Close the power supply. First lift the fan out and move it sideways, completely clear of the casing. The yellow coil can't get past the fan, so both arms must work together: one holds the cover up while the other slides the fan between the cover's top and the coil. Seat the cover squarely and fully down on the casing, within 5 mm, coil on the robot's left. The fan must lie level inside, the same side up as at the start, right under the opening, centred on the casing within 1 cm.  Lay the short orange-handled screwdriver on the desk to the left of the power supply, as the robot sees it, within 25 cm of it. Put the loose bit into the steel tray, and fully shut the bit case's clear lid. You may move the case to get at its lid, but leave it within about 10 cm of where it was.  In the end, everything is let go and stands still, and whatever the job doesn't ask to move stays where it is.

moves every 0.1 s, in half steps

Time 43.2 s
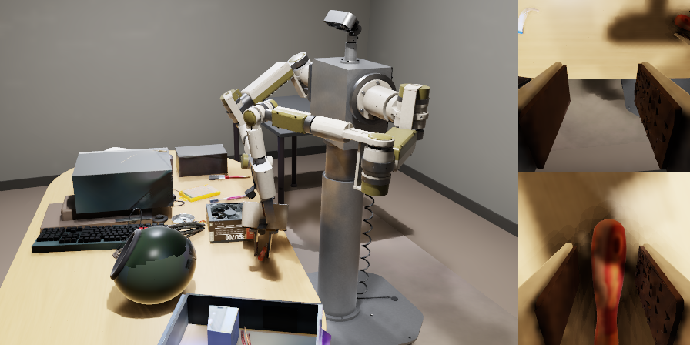C520 R506718652493593464402499518034 L512667615517599502483501599040

hold
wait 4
R500472500
R500444500
R498422509
R499410517
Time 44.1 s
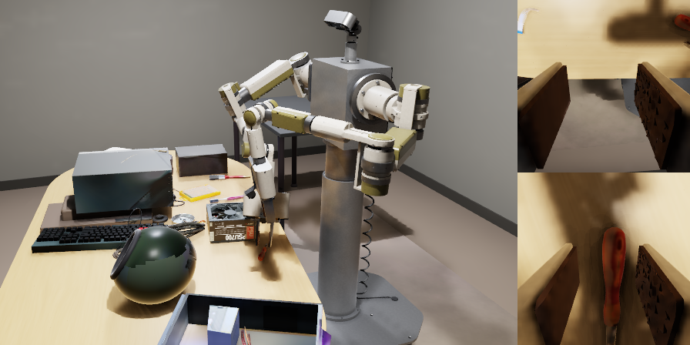C520 R507706653494593464402500518034 L512667615517599502483501599040

R496406522
R495406524
R493422521
R496442514
R495468506
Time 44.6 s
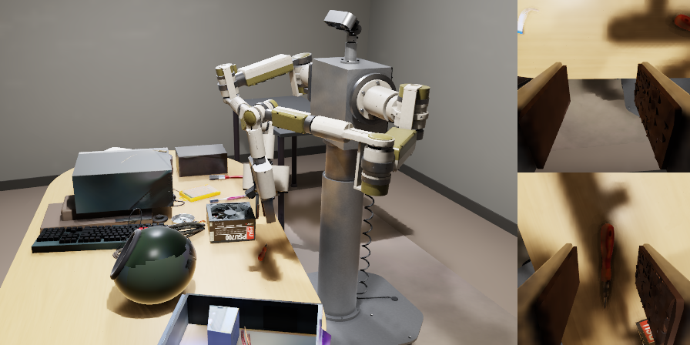C520 R507687658493593464402500517034 L512667615517599502483501599040

R498490501
hold
hold
hold
hold
